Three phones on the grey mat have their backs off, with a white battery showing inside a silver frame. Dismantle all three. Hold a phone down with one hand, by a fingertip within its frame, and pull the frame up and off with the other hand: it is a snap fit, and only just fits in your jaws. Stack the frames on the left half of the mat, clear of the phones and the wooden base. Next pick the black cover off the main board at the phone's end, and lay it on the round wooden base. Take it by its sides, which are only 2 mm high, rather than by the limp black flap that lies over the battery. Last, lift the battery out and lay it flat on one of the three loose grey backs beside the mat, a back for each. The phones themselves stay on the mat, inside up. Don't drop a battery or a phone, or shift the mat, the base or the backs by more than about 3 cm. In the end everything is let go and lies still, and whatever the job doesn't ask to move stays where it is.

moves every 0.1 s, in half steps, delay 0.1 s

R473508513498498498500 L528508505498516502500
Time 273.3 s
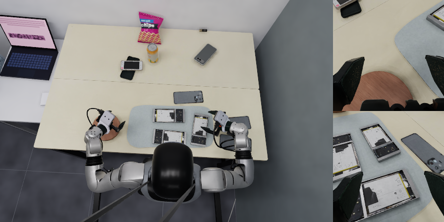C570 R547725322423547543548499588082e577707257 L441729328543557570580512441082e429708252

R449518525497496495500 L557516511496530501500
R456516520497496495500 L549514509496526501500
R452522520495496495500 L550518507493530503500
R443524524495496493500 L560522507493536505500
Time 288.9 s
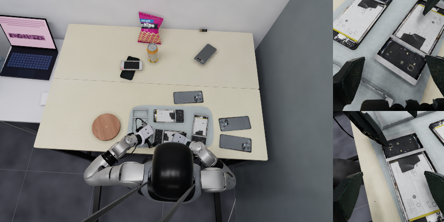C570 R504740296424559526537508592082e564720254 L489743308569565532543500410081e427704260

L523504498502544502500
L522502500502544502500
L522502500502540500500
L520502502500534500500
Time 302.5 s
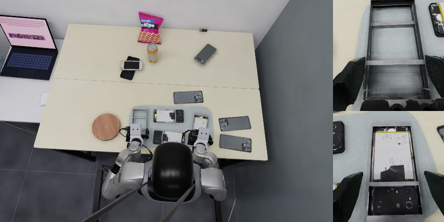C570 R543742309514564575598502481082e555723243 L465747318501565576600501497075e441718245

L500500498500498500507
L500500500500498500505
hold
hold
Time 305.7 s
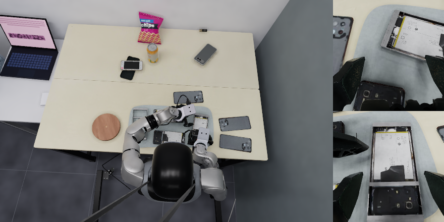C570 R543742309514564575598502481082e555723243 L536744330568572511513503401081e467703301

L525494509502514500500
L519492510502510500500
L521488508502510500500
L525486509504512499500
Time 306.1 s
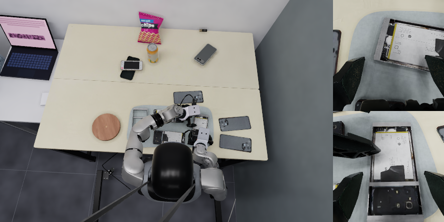C570 R543742309514564575598502481082e555723243 L541745329568573503503502400081e473701302

L521488508504510499500
L517490509504508499500
L517488509502508500500
L519486508502510498500
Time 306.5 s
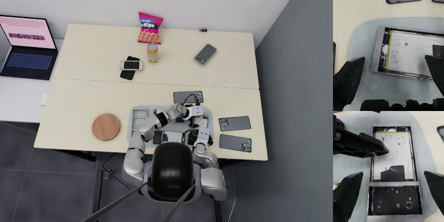C570 R543742309514564575598502481082e555723243 L544745328568573499496502400081e478700301

L514488511502506498500
L508490512
L504488513
L502486511
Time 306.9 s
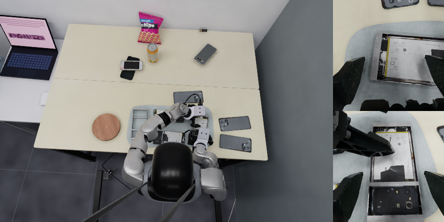C570 R543742309514564575598502481082e555723243 L546745328569573496493501400081e481699301

L502486511
L504486509
L504486511
L502490509
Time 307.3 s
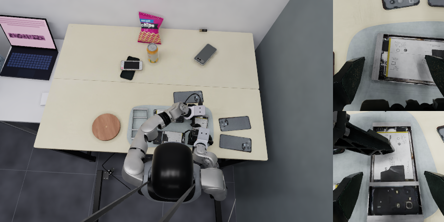C570 R543742309514564575598502481082e555723243 L546744328569573497493502400081e481698301

L501494504
L502496500
L504496501
L502496500
hold
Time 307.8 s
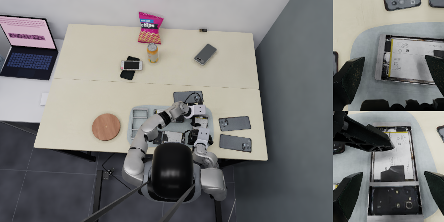C570 R543742309514564575598502481082e555723243 L546743329569573497493503400081e481698301

hold
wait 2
R498504498 L498510498
R499508494 L499520496
R499516494 L499528496
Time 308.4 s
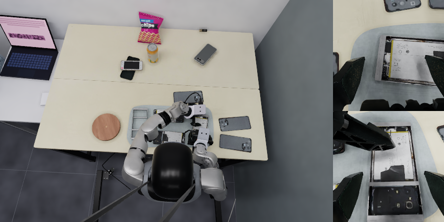C570 R542742308513565575598503481082e555723242 L546744329569572497493503400081e481698301

R503518496 L498530500
R502520498 L496528499
R502514498 L494522499
R500512500 L492522497501500506500
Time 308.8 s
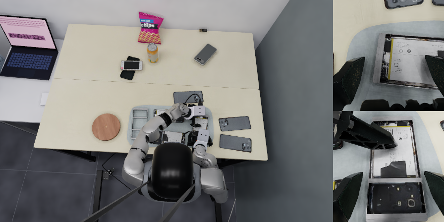C570 R542745308513564575598503481082e556723240 L546747329570571498494503400081e482699300

R500514500 L491522496501500508500
R502518498e513494498 L489524494499500508500
R502518498e514494499 L484526497499498508500
R500514498 L489522496499500506500
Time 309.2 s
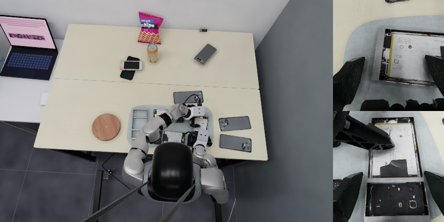C570 R543746308513564576598502481082e556722240 L546748329568573498494503400081e483700300

R498508498 L493516495
R502504498 L491516496
R502504498 L492516497
R502504498 L493516495
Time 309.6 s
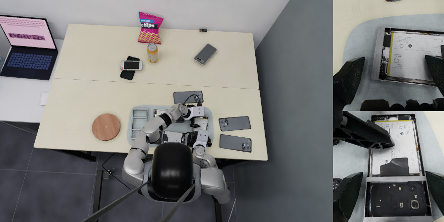C570 R542747308513564575598503481082e557722240 L545749329569573498494503400081e483700300

R502504498 L490518498499498506500
L492516497
L492514497
L492512497
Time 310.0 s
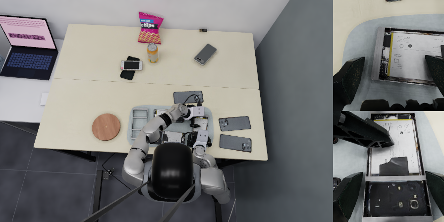C570 R542748308513565575598502481082e557722240 L546749329569573498494503400081e483700300

L494512497
L494512497
L492514497
R500500500500500498479 L491516496
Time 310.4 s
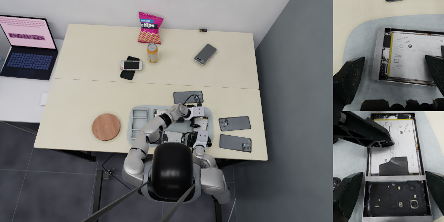C570 R542748308513565575598502481082e557722240 L546749329569573498494503400081e482700300

R500500500500500498479 L489520496497498506500
R498498500500498500486 L489520496497498506500
R500498500500500500486 L486520497497498508500
R498494500500500500486 L489518496497500506500
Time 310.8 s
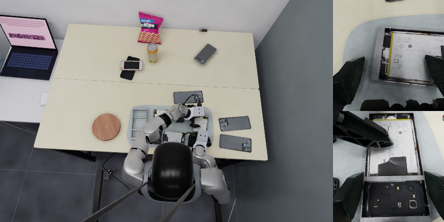C570 R543748308514564575598501481075e557722240 L546749329569572498494503400081e482700300

R498490500 L489518496497498506500
R498484502 L491518496497498506500
R498482502 L491518496497498508500
R498486502 L488518498497498508500
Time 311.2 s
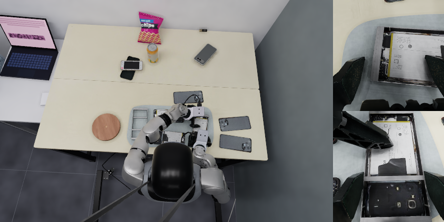C570 R542746308514565575598500481075e557722240 L546749329569572498493503400081e483700300

R502492502 L488518498499498506500
R502494502 L489518496499498506500
R502496502 L491518496499498506500
R500496502 L488518498499498508500
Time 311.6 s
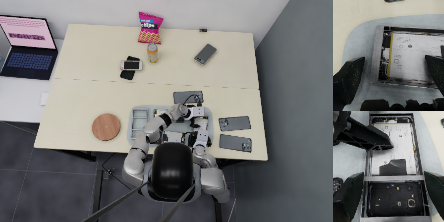C570 R543746308514565575598500481075e557722241 L546749329569572498493503400081e483700300

R502496502 L488518498497498508500
R502496502 L488518498497498508500
L488518498499498506500
L488518498499498506500
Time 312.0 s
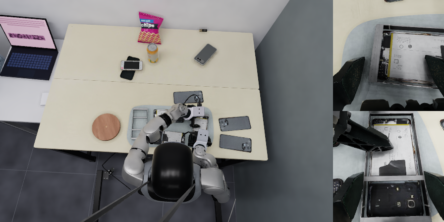C570 R543745308514564575598501481075e557722241 L546749329569572497493503400081e483700300

L491518496499498506500
L488518498497496506500
L488518498499498506500
L496506497499498504500
L506494499500500500500
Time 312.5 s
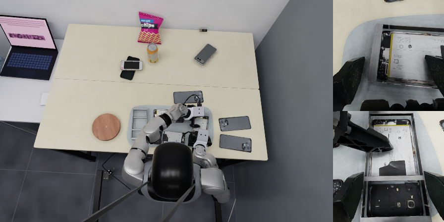C570 R543745308514564575598501481075e557722241 L546749329569572498493503400081e483700300

L500482498
L494472499
R496488501500492500490 L493458495
R491476502500484500490 L495452495499502494500
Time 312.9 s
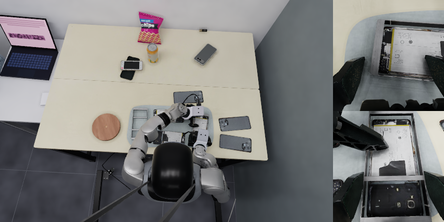C570 R543745308514564575598501481075e558722241 L543748329566575498494503400081e480699301

R485476505500470500490 L487448492499502494500
R481486505498462500490 L482448488499502494500
R477494506498456502490 L476458485499504496500
R475498505498456502490e549468519 L477470482498504498500
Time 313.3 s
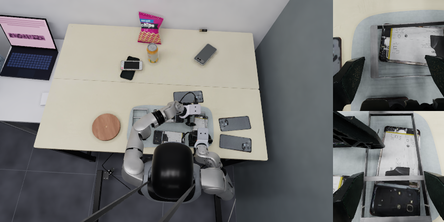C570 R540742309500564577600501499075e562720244 L538742329566575499494504400081e472698303

R474498507500456502490e549466519 L473480481
R472500507500458502490 L471484482496500497500
R473502505497458504490 L471482482
R478502508498458502490 L472482485498502498500
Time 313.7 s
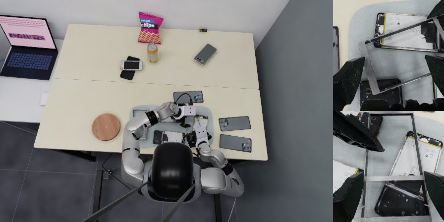C570 R535741310475564572595503530075e571714248 L530740326564577498493503400081e464697303

R482502509500458500490 L470482484
R482502511500458498490 L470482484498502498500
R484500511500460498490 L468484484
R484500511500460498490 L470482484498500498500
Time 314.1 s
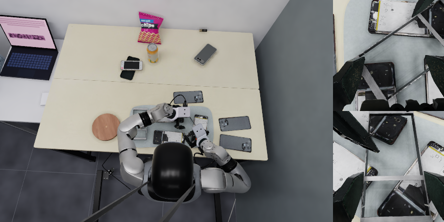C570 R531740312457565563584503555075e576709252 L523740324562578497493502400081e457697302

R484502509500460498490 L470482486
R486500510502458498490 L470482486498502498500
R486500512502458498490 L470484488
R488500512502458498490 L470484486498502498500
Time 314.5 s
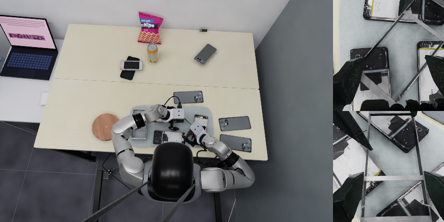C570 R527740312443564551569504572075e578705257 L516740322560580497493501400081e451696300

R487500514500460498490 L470484486
R490502512501460496490 L470482486498500498500
R490500512503460496490 L468482488
R492502513503458496490 L468482488500500498500
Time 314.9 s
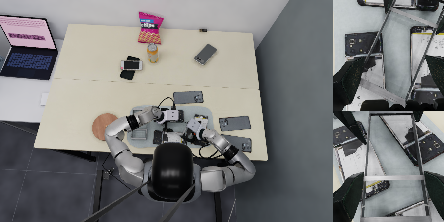C570 R522740314430563534547505588075e578703263 L509739320559581496493500400081e445695298

R500502512503474496490 L483484493
R500502512503478496490 L487484494
R498500510502478498490 L485486495499502496500
R497496516502476498490 L483486495
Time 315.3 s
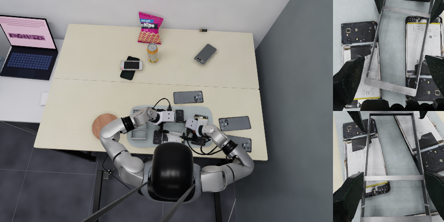C570 R520740314425563518527505596075e577702268 L503739318557582496493499400081e441693295

R504498513502486498490 L492486497
R504498513503488496490 L494488499
R502496513504488499490 L494486499
R501496516504486499490 L490486500503498496500
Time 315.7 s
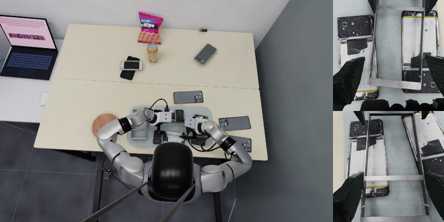C570 R519740314423563510517505598075e575702271 L501739317557582495492499400081e439692294

R501496514504486499490 L490486500
R501496514505486497490 L490488498500500498500
R504496513503492496490 L494488499
R506496513 L500488502
